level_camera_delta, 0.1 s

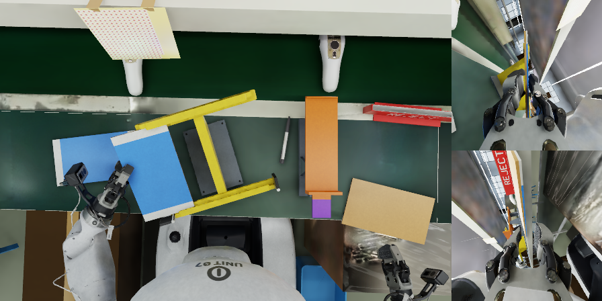R 479 957 -262, -11 24 97, -6 97 -24, 26. L -254 811 -21, 57 -25 78, 12 -92 -38, 6. Camera 962, -1 100 3, 100 1 0

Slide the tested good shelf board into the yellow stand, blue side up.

R500500500500500500501 L507501501500501500494
